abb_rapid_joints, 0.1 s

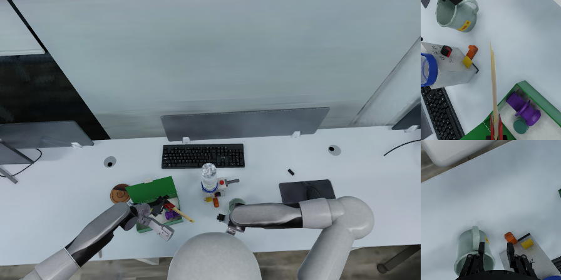R joints 97 41 -104 -127 -4 22 69, 293 -55 132, 16 15 -98, 37 90 20, 34. L joints -96 80 112 -123 3 3 -40, 380 204 133, 38 -43 -82, -67 49 -56, 16. Camera 55 -5 1252, 50 0 -87, -4 -100 -2
T_ROB_R: MoveAbsJ [96.7,40.7,-103.6,-127.3,-4.0,21.8,68.7], vmax, fine, tool0;
T_ROB_R: g_MoveTo 34.1;
T_ROB_L: MoveAbsJ [-95.9,79.8,112.3,-122.6,3.3,2.5,-40.1], vmax, fine, tool0;
T_ROB_L: g_MoveTo 15.8;

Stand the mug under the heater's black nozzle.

T_ROB_R: MoveAbsJ [102.2,33.1,-111.2,-125.9,-2.3,31.8,70.0], vmax, fine, tool0;
T_ROB_R: g_MoveTo 33.6;
T_ROB_L: MoveAbsJ [-94.3,84.5,113.5,-124.2,1.9,8.3,-36.4], vmax, fine, tool0;
T_ROB_L: g_MoveTo 0.0;
